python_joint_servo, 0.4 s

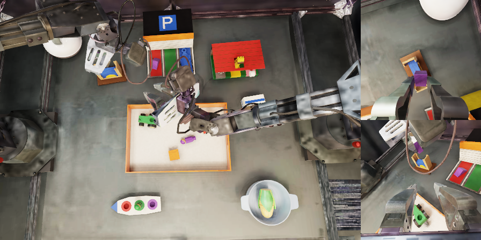R joints 2 19 25 -113 39 157, 113 61 128, 57 74 -37, 66 -67 -33, 33. L joints 32 10 15 14 75 46, 229 206 103, 9 23 -97, 95 -31 1, 19. Camera -108 -17 725, 22 1 -98, -4 -100 -2
right.servo_j([0.028, 0.339, 0.439, -1.970, 0.675, 2.732])
right.gripper.move(0.033)
left.servo_j([0.560, 0.175, 0.265, 0.245, 1.309, 0.807])
left.gripper.move(0.019)

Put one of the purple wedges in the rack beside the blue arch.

right.servo_j([0.040, 0.331, 0.443, -1.988, 0.668, 2.755])
right.gripper.move(0.034)
left.servo_j([0.563, 0.171, 0.284, 0.239, 1.304, 0.760])
left.gripper.move(0.007)
